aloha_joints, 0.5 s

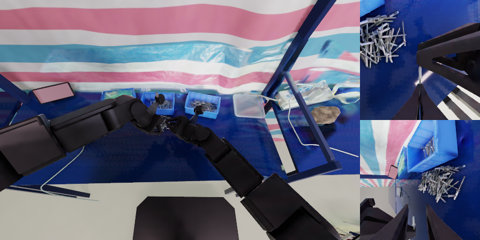R joints -8 5 37 -79 -80 -9 22, 514 73 82, 54 75 -38, -4 -43 -90, 25. L joints 35 -36 -67 90 72 10 -62, 476 110 82, -6 -41 -91, -52 -77 37, 0. Torso joints 20. Base. Camera 216 24 623, 50 1 -87, 1 -100 -1
[0.615, -0.620, -1.175, 1.572, 1.262, 0.170, -1.077, 0.00, -0.143, 0.089, 0.640, -1.386, -1.388, -0.165, 0.385, 0.25, 0.020, 0.000, 0.000, 0.000]

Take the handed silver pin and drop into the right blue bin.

[0.615, -0.620, -1.175, 1.567, 1.262, 0.170, -1.077, 0.00, -0.136, 0.073, 0.649, -1.385, -1.385, -0.165, 0.382, 0.26, 0.020, 0.000, 0.000, 0.000]
